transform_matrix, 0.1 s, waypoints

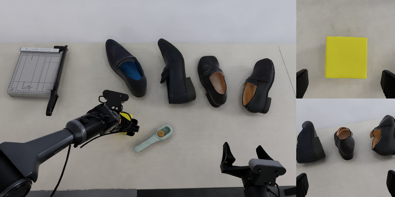R 174 -314 178, 95 -5 -30, -9 -99 -12, 100. L 299 66 95, 34 -11 -93, -31 -95 0, 89. Camera -11 3 859, 47 -5 -88, -4 -100 4
right matrix: 0.288 -0.091 0.953 0.174 -0.143 -0.988 -0.051 -0.314 0.947 -0.122 -0.298 0.178; gripper: 0.100
left matrix: 0.887 -0.306 0.345 0.299 -0.284 -0.952 -0.114 0.066 0.363 0.004 -0.932 0.095; gripper: 0.089

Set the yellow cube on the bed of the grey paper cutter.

left matrix: 0.887 -0.305 0.347 0.313 -0.284 -0.952 -0.111 0.060 0.364 0.000 -0.931 0.067; gripper: 0.088
